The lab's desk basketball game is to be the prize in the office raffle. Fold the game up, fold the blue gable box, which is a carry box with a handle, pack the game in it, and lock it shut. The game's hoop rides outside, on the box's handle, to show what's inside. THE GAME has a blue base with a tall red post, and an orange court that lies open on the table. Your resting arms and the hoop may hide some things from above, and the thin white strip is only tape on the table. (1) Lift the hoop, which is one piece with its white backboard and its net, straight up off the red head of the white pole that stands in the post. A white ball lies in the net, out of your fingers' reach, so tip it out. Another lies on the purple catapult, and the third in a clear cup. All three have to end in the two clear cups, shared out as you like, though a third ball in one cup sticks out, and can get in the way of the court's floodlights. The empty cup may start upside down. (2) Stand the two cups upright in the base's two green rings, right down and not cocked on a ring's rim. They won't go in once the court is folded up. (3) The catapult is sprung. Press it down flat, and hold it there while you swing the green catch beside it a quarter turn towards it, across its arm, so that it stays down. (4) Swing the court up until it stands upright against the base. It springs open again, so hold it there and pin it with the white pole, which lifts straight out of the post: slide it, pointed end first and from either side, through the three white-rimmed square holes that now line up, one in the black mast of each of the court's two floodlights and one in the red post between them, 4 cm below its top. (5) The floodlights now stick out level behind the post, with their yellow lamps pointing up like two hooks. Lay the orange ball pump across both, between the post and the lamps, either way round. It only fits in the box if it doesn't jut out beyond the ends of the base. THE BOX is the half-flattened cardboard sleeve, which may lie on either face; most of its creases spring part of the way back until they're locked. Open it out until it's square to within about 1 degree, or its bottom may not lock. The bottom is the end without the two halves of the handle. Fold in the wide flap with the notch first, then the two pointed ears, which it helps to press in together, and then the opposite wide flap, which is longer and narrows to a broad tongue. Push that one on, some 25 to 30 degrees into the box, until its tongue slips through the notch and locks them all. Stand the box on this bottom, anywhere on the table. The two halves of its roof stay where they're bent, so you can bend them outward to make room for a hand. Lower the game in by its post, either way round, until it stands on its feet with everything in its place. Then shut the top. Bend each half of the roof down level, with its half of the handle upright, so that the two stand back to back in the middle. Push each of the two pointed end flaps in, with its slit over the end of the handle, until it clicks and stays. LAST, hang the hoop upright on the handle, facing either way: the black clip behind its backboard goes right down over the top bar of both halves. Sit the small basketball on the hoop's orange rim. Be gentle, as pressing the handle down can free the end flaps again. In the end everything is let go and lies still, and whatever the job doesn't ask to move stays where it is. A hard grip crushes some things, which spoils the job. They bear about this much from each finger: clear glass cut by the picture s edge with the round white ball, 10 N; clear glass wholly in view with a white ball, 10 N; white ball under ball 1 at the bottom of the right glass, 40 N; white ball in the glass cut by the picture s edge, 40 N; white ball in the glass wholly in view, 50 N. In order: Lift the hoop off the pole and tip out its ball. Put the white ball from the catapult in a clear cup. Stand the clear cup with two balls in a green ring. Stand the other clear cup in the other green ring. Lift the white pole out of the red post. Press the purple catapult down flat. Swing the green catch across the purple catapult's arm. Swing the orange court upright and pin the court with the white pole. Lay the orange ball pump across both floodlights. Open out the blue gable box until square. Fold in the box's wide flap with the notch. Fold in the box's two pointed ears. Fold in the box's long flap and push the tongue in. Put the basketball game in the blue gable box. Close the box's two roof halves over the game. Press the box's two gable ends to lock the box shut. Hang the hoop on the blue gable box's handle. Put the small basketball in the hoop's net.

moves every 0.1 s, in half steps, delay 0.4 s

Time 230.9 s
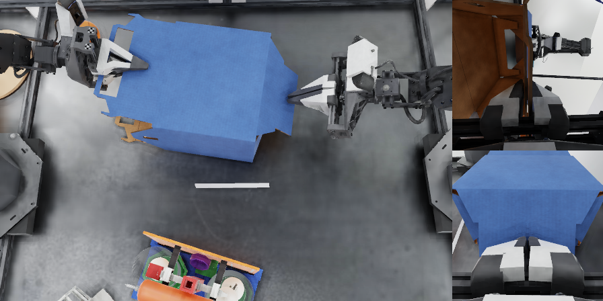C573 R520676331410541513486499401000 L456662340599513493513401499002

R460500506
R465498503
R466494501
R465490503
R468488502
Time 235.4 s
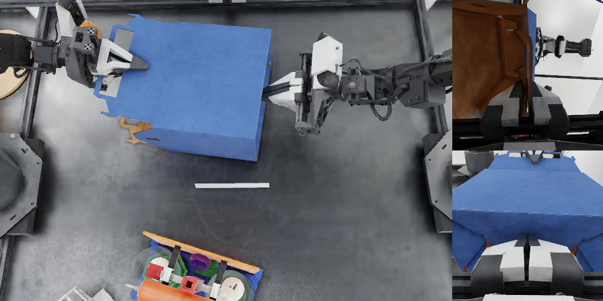C573 R507672331408538512488501401000 L456662340599513493513401499002

R544520502495504490500
R542522499495504490500
R543520504494504492500
R539522502495506490500
R537522502495506490500
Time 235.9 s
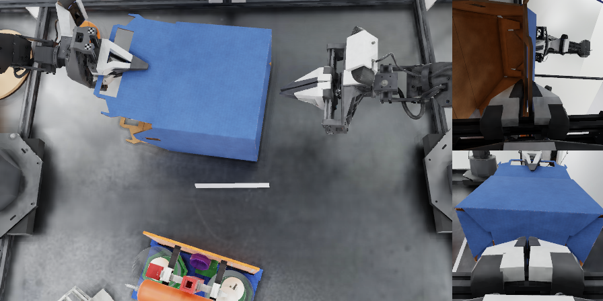C573 R517666329408536512488502401000 L456662340599514493513401499002

R534524500495504490500
R534524505492504491500
R534526505492506491500
R528526503494506492500
R522528503495506490500
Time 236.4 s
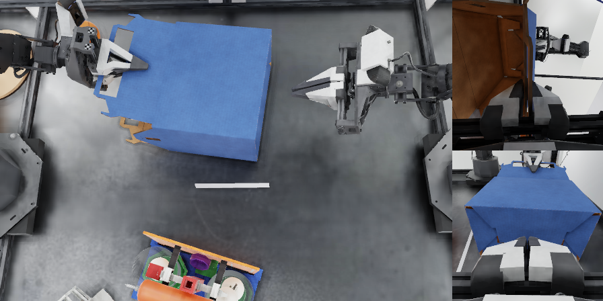C573 R521663328407536512488502401000 L456662340599514493513401499002

R520530504495506490500
R518532504492504491500
R518534504492504491500
R517530506492506491500
R513526504494504492500
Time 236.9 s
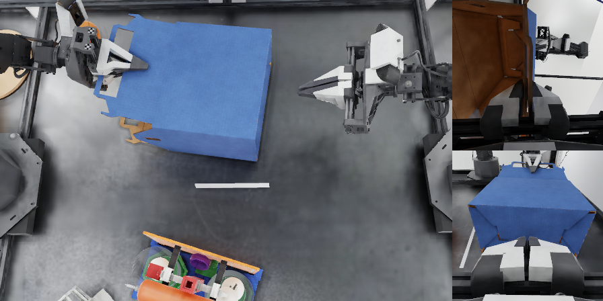C573 R524662329408536512488502401000 L456662340599514493513401499002

R508518502496502494500
R505512504
R502506501
hold
hold
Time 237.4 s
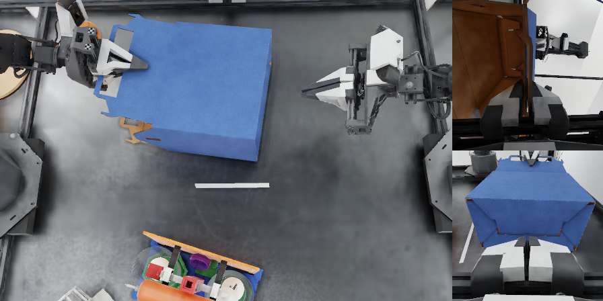C573 R526665329409539513486500401000 L456662340599514493513401499002

hold
L509474492504500514499
L518446491506500527499
L520424485510500533499
L520416485515500532499
L513416485517500533499
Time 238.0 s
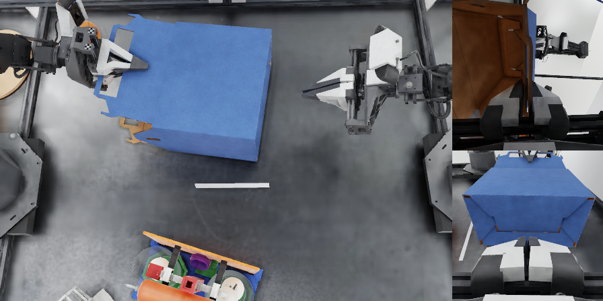C573 R526666329409540513486499401000 L456661340599516494516401500002

L507418485516498535499
L501420485518498535499
L496422486518500535499
L488426486518500535499
L482430486517498537499
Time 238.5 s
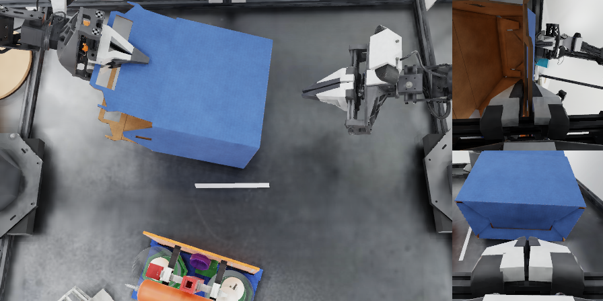C573 R526666329409540513486499401000 L459648335590544494544410500002

L480436483515498539499
L480440485515498539499
L482446484514498540499
L483450486512498540499
L489460488512498542499
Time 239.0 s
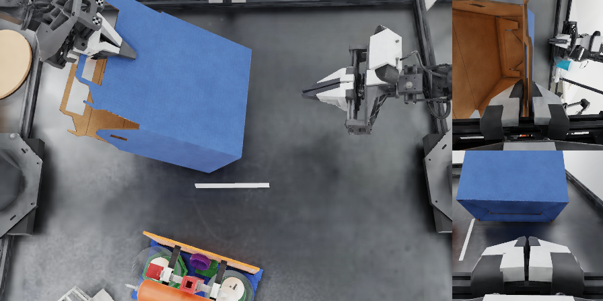C573 R526666329409540513486499401000 L456637331574567498567426498002

L495468490510498541499
L502480492507498542499
L508486494507498542499
L516496497507498544499
L522500497505498544499
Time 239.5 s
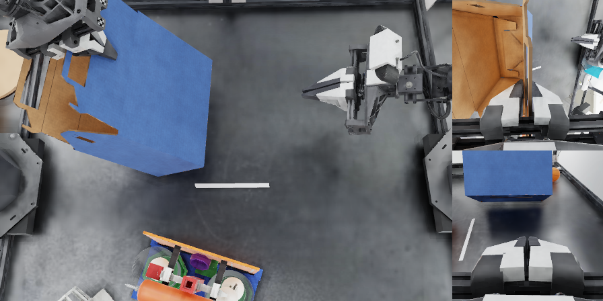C573 R526666329409540513486499401000 L451629326545589504589455497002

L534508499505498544499
L542514501505498542499
L546518500505500537499
L544518502505500529499
L539518504503498522499
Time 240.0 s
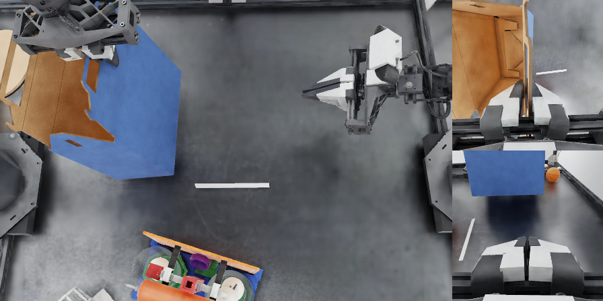C573 R526666329409540513486499401000 L453630324511599506599489499002

L527516507502496520499
L516512508502496513499
L510510509503496511499
L512504508504498506499
L513504506504498506499
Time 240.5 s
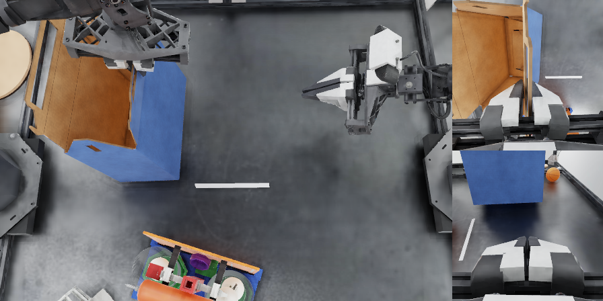C573 R526666329409540513486499401000 L462635323489599507599511497002

L513504504
L511504504
L510502503503500499499
L508502502
L506500502
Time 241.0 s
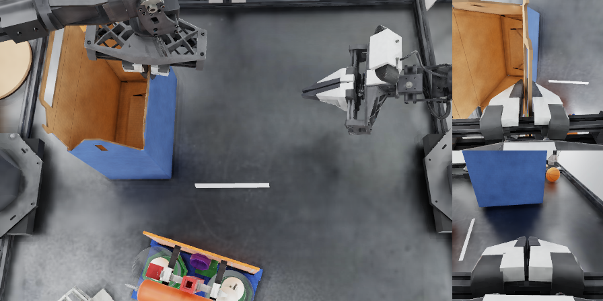C573 R526666329409540513486499401000 L464639324481598507598519499002

L506496502
L504494501
L504494501
L504494501
L504494501
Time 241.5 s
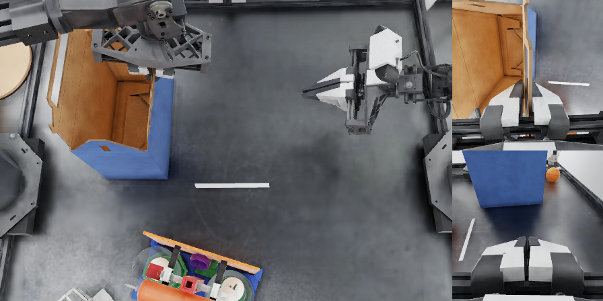C573 R526666329409540513486499401000 L465640324481598507598520499002

L502494501
L502494501
L501494503
L504494501
L501496503
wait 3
L500498500500500500516
L500498500500500500516
L500498500500500500530
L500498500500500500519
L500500500499500502511
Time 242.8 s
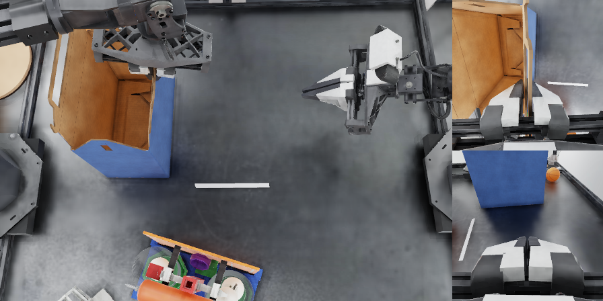C573 R526666329409540513486499401000 L465640324481598508598519499004

hold
hold
hold
hold
L503478497
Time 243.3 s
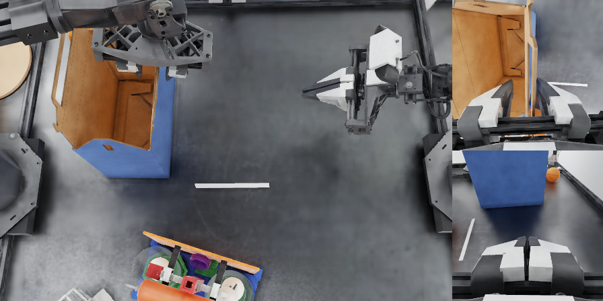C573 R526666329409540513486499401000 L465639324481598508598519499035

L510452495
L513434492
L516428490
L516424490
L515422492
L513436466
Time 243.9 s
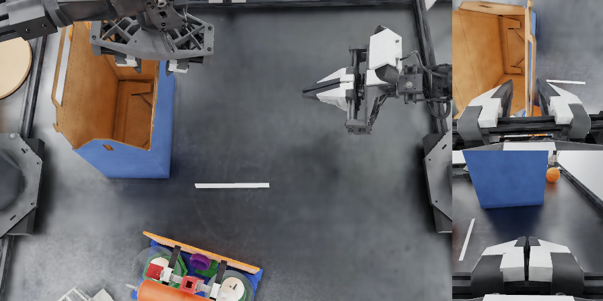C573 R526666329409540513486499401000 L466632324481598508598519500035

L510452442
L510474442
L509486435
L509496429501502498500
L508498416
